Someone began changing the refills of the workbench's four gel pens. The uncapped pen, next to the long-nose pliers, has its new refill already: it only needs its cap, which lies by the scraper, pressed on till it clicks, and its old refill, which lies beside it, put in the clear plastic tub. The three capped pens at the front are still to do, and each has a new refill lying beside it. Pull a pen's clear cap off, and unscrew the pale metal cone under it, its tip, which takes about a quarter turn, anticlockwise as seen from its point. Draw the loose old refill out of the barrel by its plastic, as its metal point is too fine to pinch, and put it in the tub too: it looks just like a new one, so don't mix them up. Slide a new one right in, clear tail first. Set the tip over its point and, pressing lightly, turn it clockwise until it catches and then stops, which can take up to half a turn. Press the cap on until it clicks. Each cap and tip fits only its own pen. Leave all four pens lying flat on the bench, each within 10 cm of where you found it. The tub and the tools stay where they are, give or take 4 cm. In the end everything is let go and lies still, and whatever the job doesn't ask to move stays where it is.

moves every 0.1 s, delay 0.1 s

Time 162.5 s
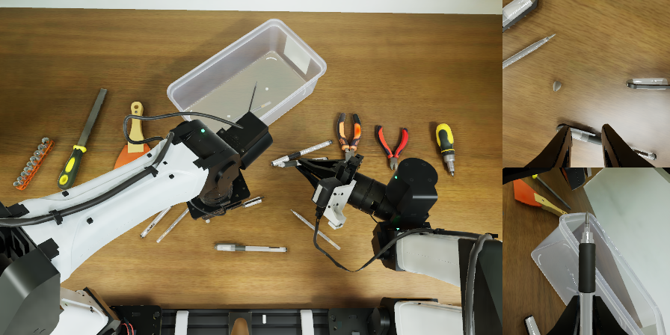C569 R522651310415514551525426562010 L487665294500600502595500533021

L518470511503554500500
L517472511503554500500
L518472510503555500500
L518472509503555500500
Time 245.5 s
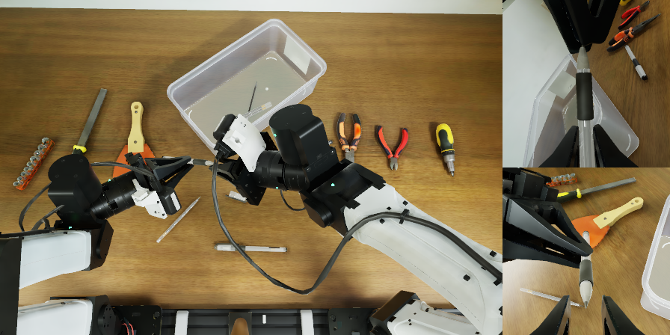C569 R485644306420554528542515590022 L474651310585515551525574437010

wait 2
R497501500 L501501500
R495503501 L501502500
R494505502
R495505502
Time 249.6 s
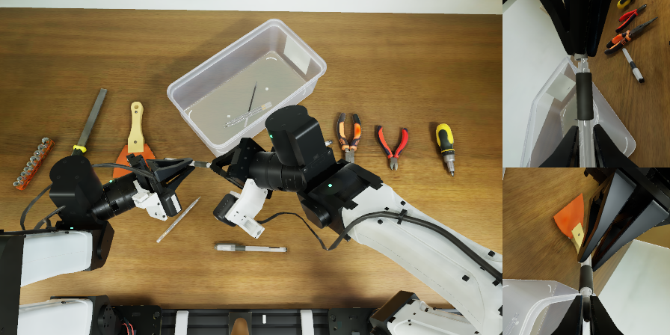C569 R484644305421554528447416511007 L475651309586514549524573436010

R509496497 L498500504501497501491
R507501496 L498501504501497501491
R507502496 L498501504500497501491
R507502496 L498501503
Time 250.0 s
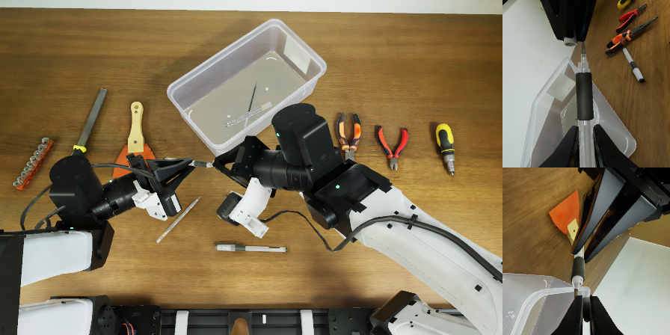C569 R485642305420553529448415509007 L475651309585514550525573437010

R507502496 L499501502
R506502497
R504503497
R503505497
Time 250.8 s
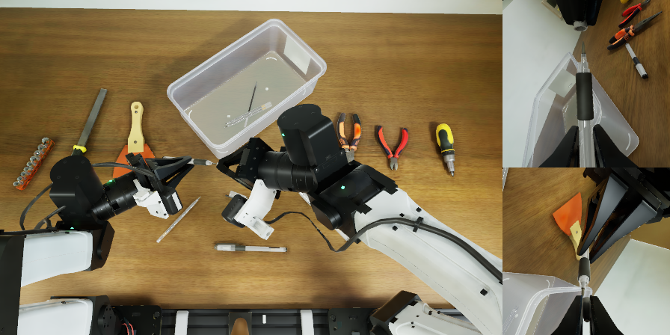C569 R487642304420553528447416509007 L474652310584515552525574437010

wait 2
R514517494494505488494
R528533488487509475494
R536538490486513468494
R534531498490514466494
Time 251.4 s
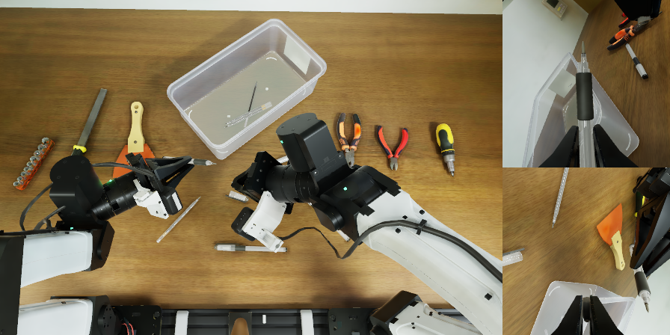C569 R495653297433572520433430526007 L474652310584515552525574437010

R531529502492514466494
R533536501490515463494
R534539500489516462494
R532537501489516462494
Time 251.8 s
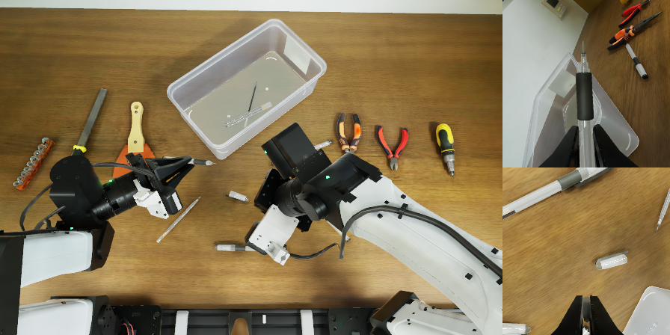C569 R511668290475597506415475547007 L474652310584515552525574437010

R521534506495513473494
R511531509501509484494
R503527509504505492494
R501530505503503495494
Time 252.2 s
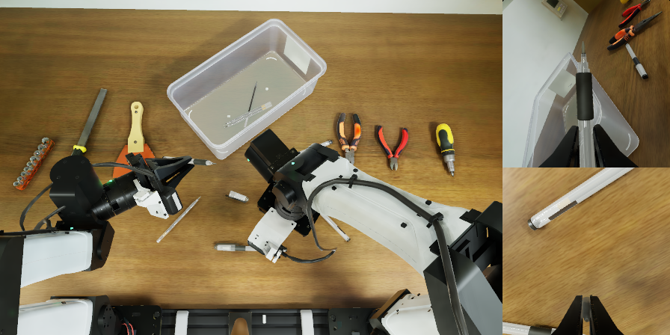C569 R517677290496600500417497556007 L474652310584515552525574437010

R502528500500501495494
R502523498500501495494
R500514499500500496494
R500510499500500497494
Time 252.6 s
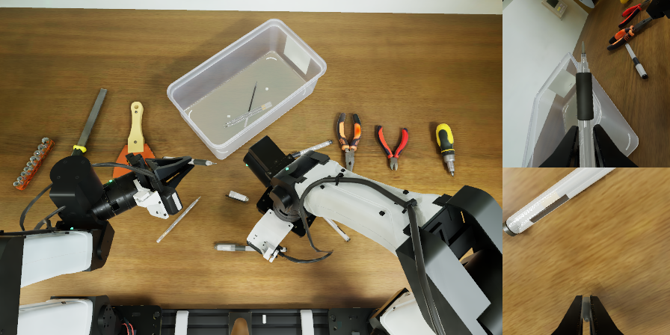C569 R517684291498600501418498557007 L474652310584515552525574437010

R500508500
R500507500
R500507500
R500507500
R500506500
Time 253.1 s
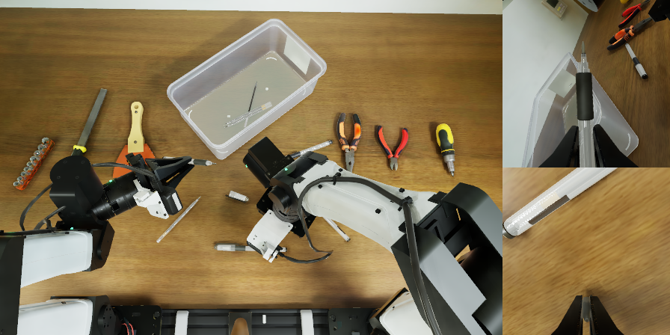C569 R517685290499600501418499557007 L474652310584515552525574437010

R500503500
hold
hold
R500501500501500500521
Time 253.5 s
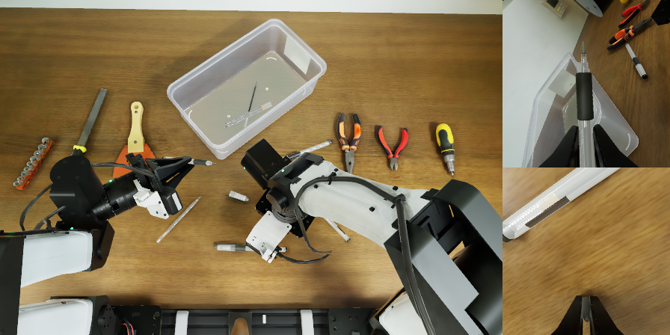C569 R517686290500600501418500557007 L474652310584515552525574437010

R500501500500500500521
R500500499500500500515
hold
hold
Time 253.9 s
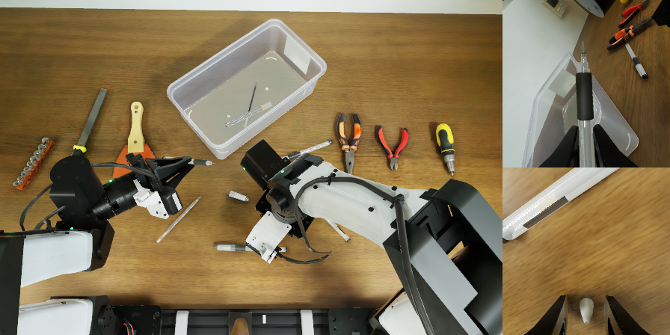C569 R517686290500600501418499557026 L474652310584515552525574437010

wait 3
R500495500
R500490500
R499482501
R496474504
R487460511504507504493
R479449517505514505493
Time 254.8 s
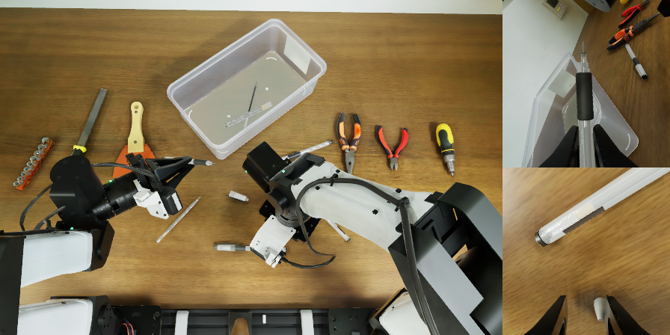C569 R520684287504600496418506557025 L474652310584515552525574437010

R471445522506527506500
R467447523506537507500
R465448523506544507500
R465450521504547506500
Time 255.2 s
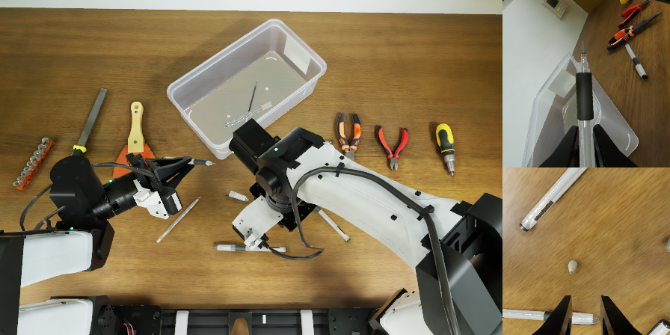C569 R514669292503600499434503575020 L474652310584515552525574437010

R465453519502549506500
R466456518501550506500
R467456517501551506500
R466455517501551507500
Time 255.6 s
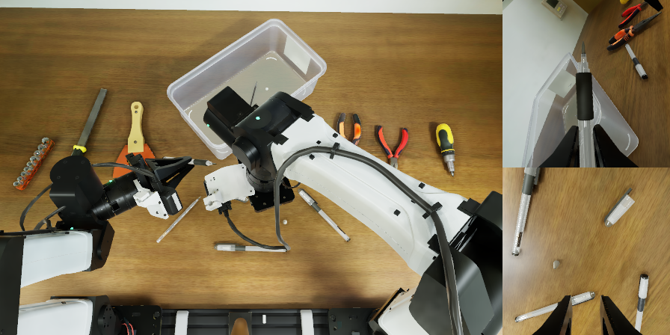C569 R505655297501600501475499597020 L474652310584515552525574437010

R466461517501548507500
R467468516501545506500
R470482513500531505500
R472492510500519504500
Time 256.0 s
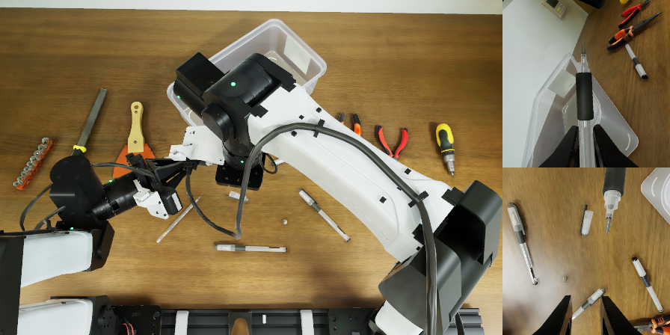C569 R496644302499600503520497598020 L474652310584515552525574437010

R475500508500510503500
R475503508500505503500
R482500507500503503500
R488496505501502503500
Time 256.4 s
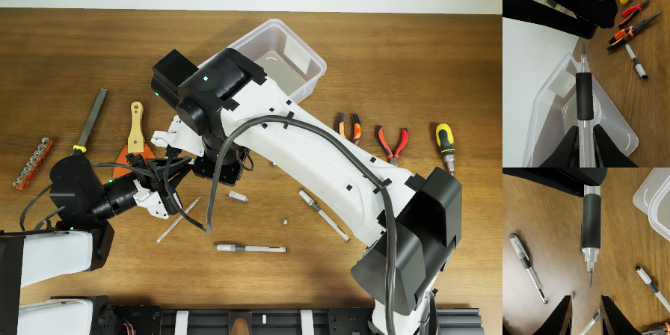C569 R489646304499600502531498595020 L474652310584515552525574437010

R492493504501501504500
R492492504501501504500
R493492504501500504500
R493492504501500504500
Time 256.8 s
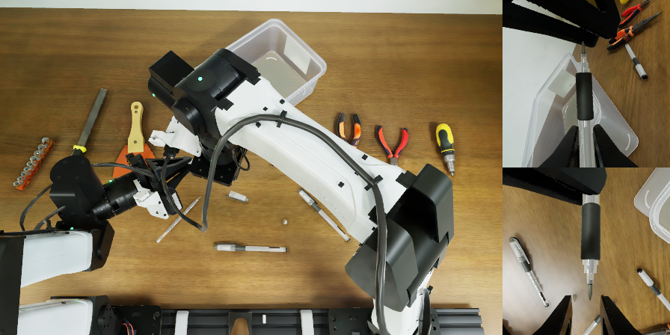C569 R489646304499600502532498595020 L474652310584515552525574437010

R494494503501500503500
R496496502
R498499501
hold
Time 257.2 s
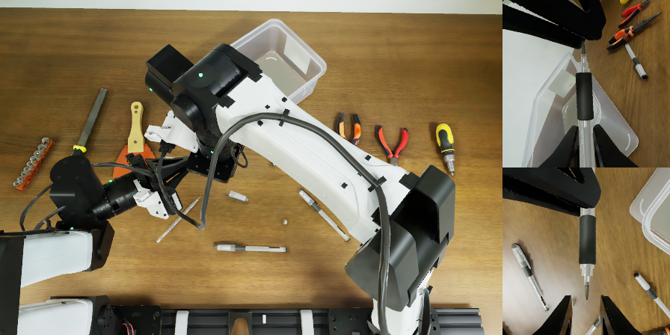C569 R487644305496600503532498595020 L474652310584515552525574437010

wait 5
R498502501
R496503501 L499499500
R496503501
R494502502
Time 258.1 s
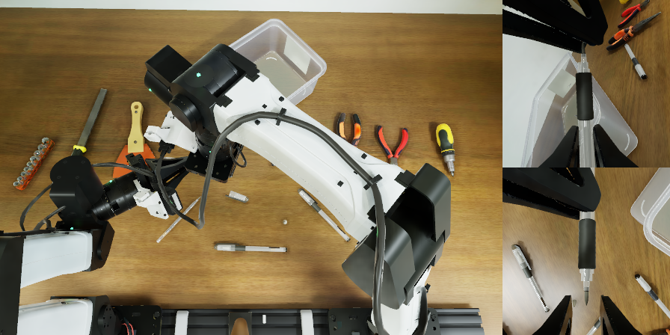C569 R487646305497600502532499595020 L474652310584515551525573437010

R492502502
R493501502
R495500501
R496499501
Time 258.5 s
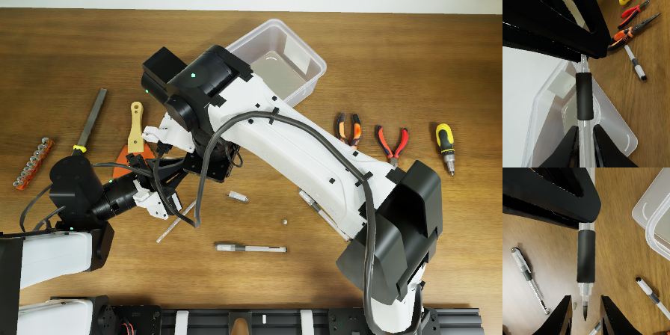C569 R486647306497600502532499595020 L474651310585515551525573437010

R496498501
R497498501
R497498501
hold
hold
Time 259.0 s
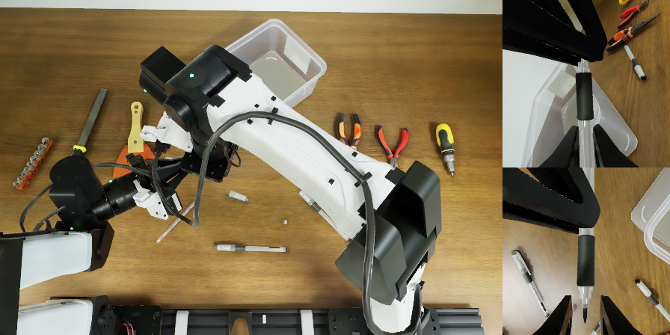C569 R485646306497600503532499595020 L474652310585515551525573437010

hold
hold
hold
R500500500500500500480
R500500500500500500480
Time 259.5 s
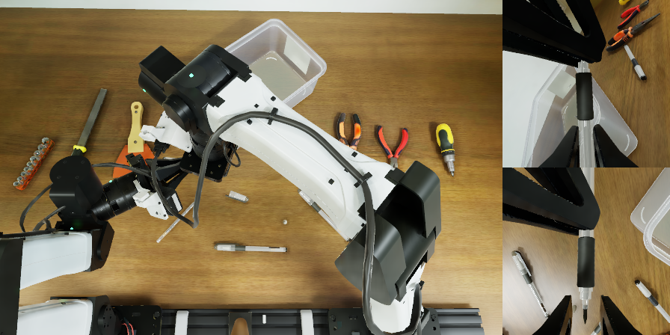C569 R485646306496600503532498595012 L474652310585515551525573437010

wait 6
R504498499
R508496498
R513492496
R519489494
R528483492
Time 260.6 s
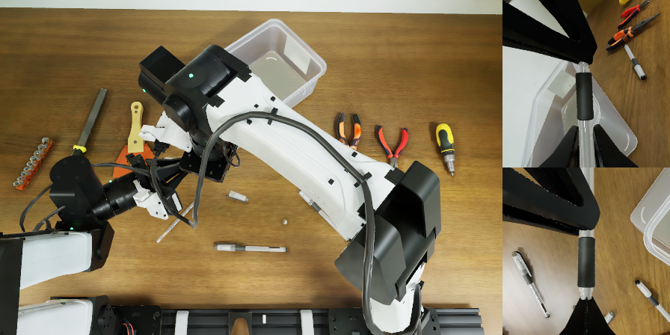C569 R485646306496600503532498595001 L474652310585515551525573437010

R535477489
R539474488
R540474488
R540474488
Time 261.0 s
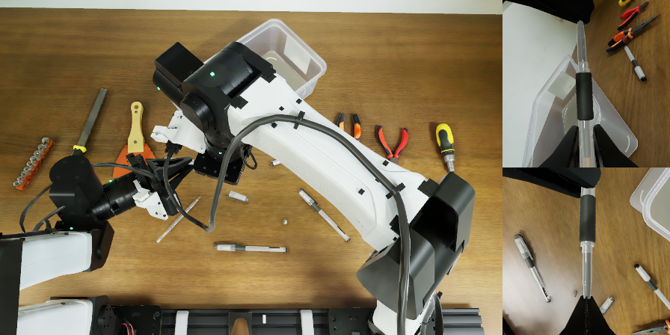C569 R491641303496600503532498595001 L475651310585515551525574437010

R540475487
R540475487 L500502500
R541476487 L500503500
R538478488 L499503501
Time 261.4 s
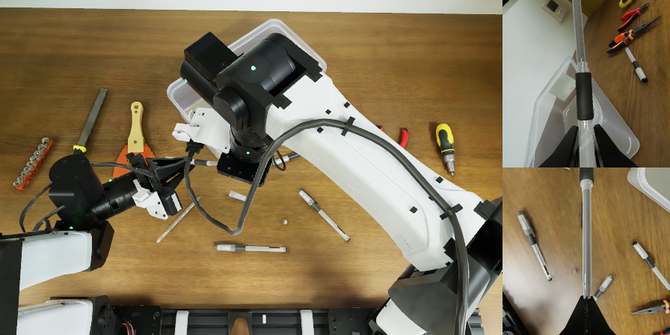C569 R499635301495600503532499595001 L475650309586514550524574437011

R540477488 L498505501
R538478494504503499500 L495506503499497501491
R536480499506507499500 L494508504499495502491
R526489515511519500500 L492511505498494502491
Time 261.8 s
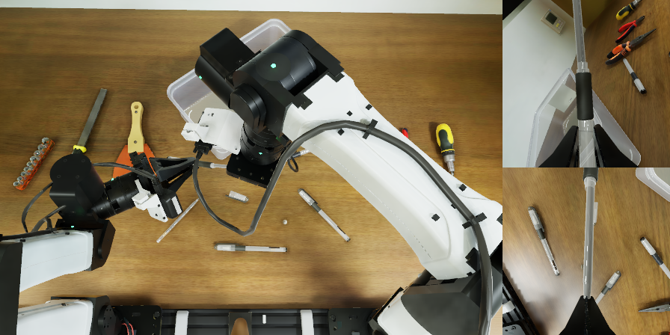C569 R501633298491600500533503594001 L477648308588512546522575438011

R517496531515532502500 L491512506497493502491
R510501544518543503500 L492512505497494502491
R503509550518550503500 L497509498497498501491
R501511557519556503499 L502507493497502500491
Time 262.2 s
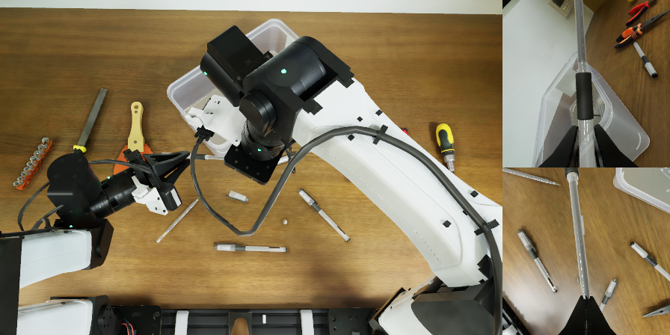C569 R500634304486599509550499587002 L473650313582514555528575440010

R499515561519559503499 L508506487498507499491
R497518565520560504498 L514504481498512498491
R496519566520561505497 L521501475499517497491
R496518567521561505497 L526497471500521496491
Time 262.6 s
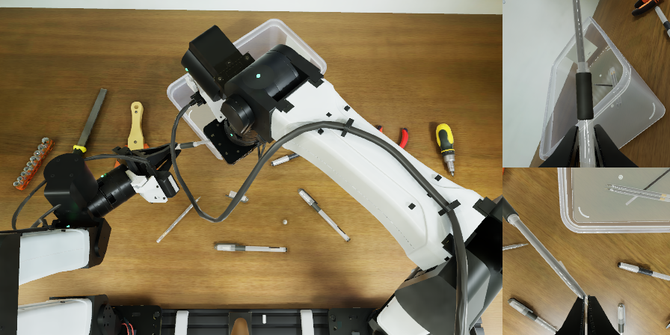C569 R494639316489596526582494557004 L466653318571519568535575443010

R495515570523561506497 L534492466502526495491
R489512568524558509500 L538491463503529494491
R485506562524554511500 L539490462503530494491
R485509550518544511500 L538492463502529494491
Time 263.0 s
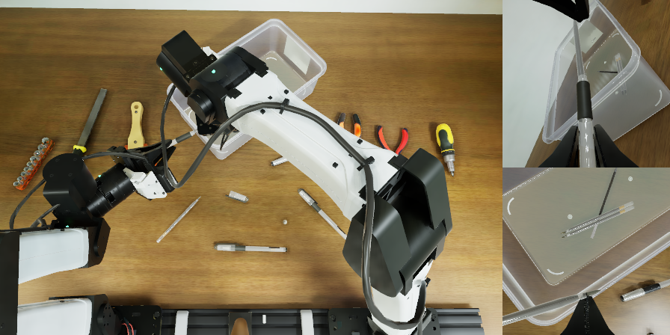C569 R491650334509591542599488504000 L464654320567520572537575445010

R490515541511535511500 L539493462501530494492
R502533525497524508500 L533493466501526494492
R509548511487514506500 L512495484501511497492
R512555505481509506500 L504497494501504498492
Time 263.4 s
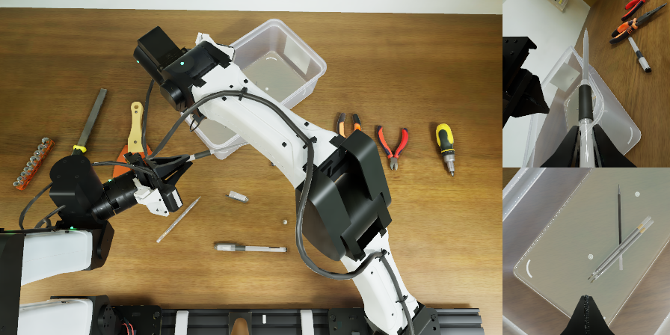C569 R485657345513588545597499474000 L474652311583516553526573437009

R509557501478505507500 L500497501
R505538499484503505500 L498500503
R504519497490502503500 L497502504498497500492
R503502499496502502500 L497502504499497501492
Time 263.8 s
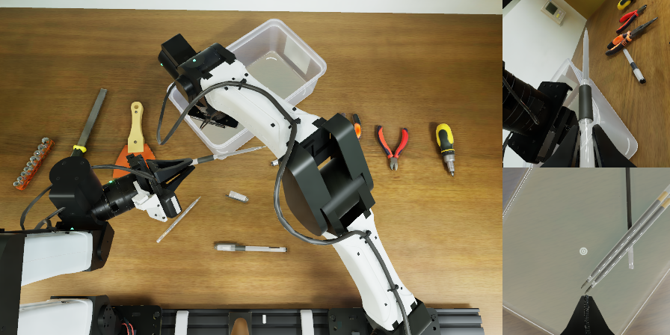C569 R487674345510596527595498469000 L475651309586514549524574438009

R504496502 L497501504499497501492
R507498501 L497501504499497501492
R508499501 L498499504
R506499501 L498499503
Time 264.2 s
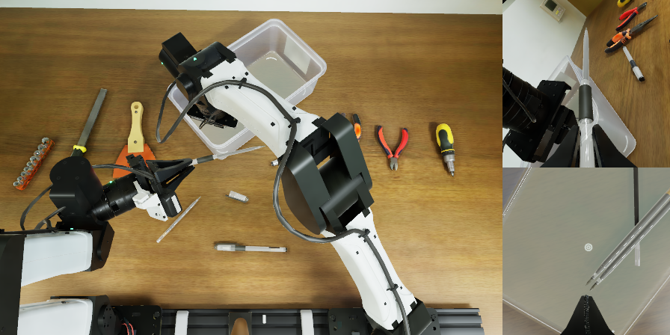C569 R486674345508596526595500470000 L474652309585515551525574437009

R505499502 L499499502
R504499502
R502498502
hold
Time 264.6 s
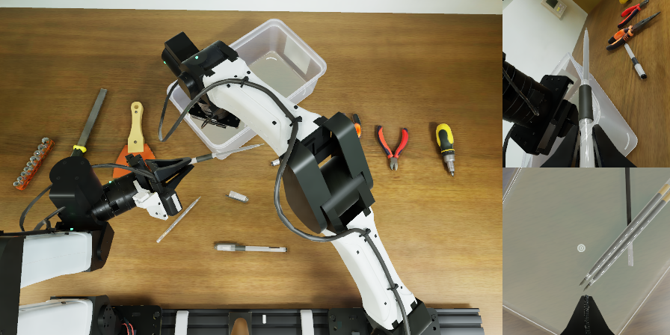C569 R487674345509596525595499468000 L474652310584515551525574437009

hold
hold
hold
R501477500509500497514
R501453501518500495514
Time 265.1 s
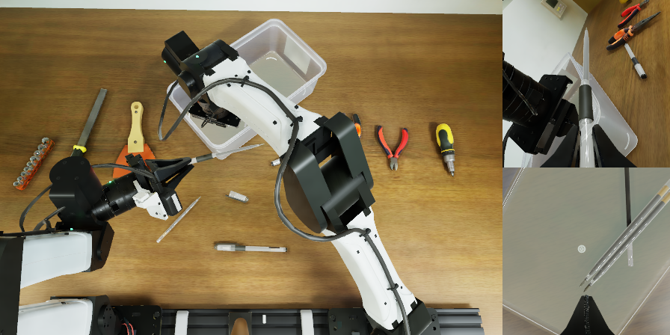C569 R487674346509596525595499468002 L474652310584515552525574437009

R503432500525500493510
R499415498530499492500
R498428491524488495515
R501449486515477496515
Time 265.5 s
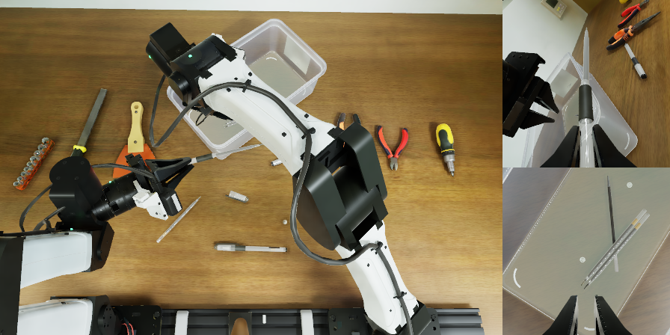C569 R487656346514588545595501469017 L474652310584515552525574437009

R504471479504466494507
R502482474499458493500
R497486470496453495500
R495487468494450496500
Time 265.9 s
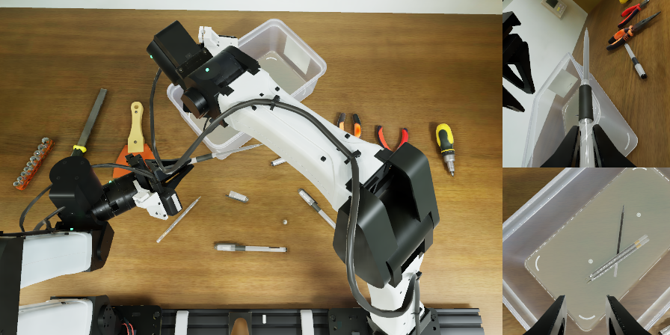C569 R486646342500584554600502497027 L474652310584515552525574437009

R495486469494449498500
R493486469495448499500
R491488467495447500500
R490490465495446500500
